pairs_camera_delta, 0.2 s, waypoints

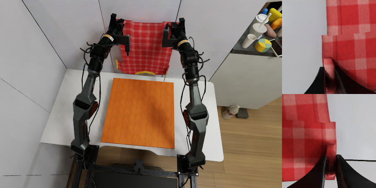R 161 -337 776, -20 -84 50, 1 -52 -86, 11. L -96 -360 789, 37 -80 48, -4 50 86, 12. Camera 1090, 2 -47 -88

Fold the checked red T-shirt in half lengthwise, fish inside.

R: position x=+0 y=+0 z=+3 rotation rx=-0.4 ry=-0.1 rz=+0.0 grip=-11 | L: grip=-12
